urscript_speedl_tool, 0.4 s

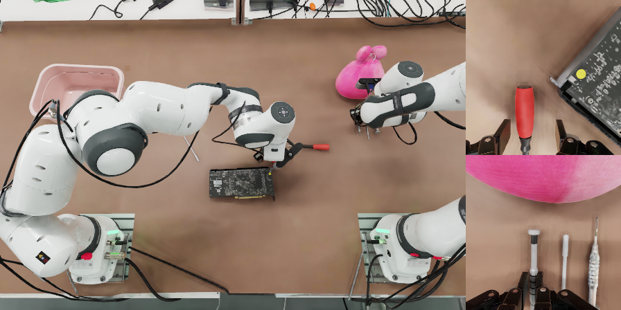R 505 1028 489, 0 100 0, 100 0 1, 10. L 120 1024 350, -2 100 -1, -74 -2 -67, 52. Camera 1051, -1 95 32, 100 1 0

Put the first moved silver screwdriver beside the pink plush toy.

speedl(in_tool([0.000, 0.000, -0.001, 0.00, -0.01, 0.00]), a=5) # right
rq_move(180) # right
speedl(in_tool([0.001, 0.000, 0.013, 0.00, -0.01, 0.00]), a=5) # left
rq_move(217) # left
